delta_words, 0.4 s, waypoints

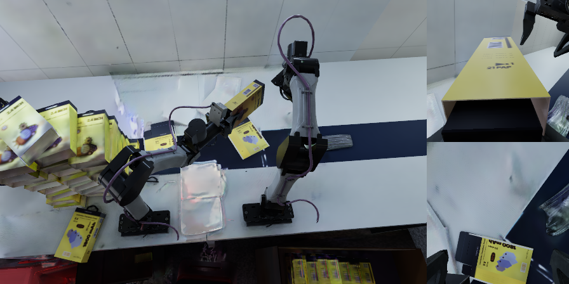R 287 674 565, 23 89 40, 63 18 -75, 81. L 66 697 486, 72 -1 69, 68 -15 -72, 44. Camera 968, -1 89 46, 100 1 0

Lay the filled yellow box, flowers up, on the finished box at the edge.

R left 5 up 4 away 3 tipaway 1 ccw 1 tipleft 1 open 1 L left 49 up 16 near 7 tipnear 10 ccw 4 tipright 2 close 14
